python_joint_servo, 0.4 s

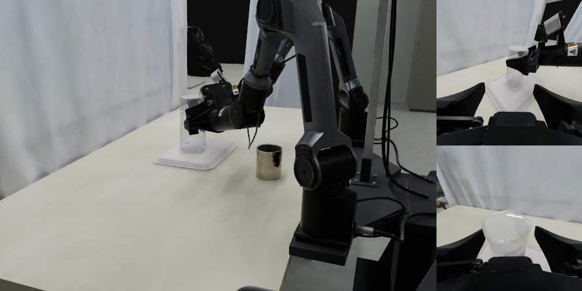R joints 25 111 -46 2 -45 0, 453 -105 149, 89 38 -26, 39 -92 1, 99. L joints -37 108 -38 2 -49 -3, 355 9 143, 74 -60 -30, -63 -77 0, 99. Camera -68 944 425, 36 -87 -32, -93 -38 -1
right.servo_j([0.440, 1.943, -0.800, 0.026, -0.793, -0.005])
right.gripper.move(0.099)
left.servo_j([-0.638, 1.887, -0.656, 0.030, -0.859, -0.044])
left.gripper.move(0.099)

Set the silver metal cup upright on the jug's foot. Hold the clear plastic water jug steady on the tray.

right.servo_j([0.440, 1.770, -0.545, 0.011, -0.833, 0.012])
right.gripper.move(0.100)
left.gripper.move(0.100)
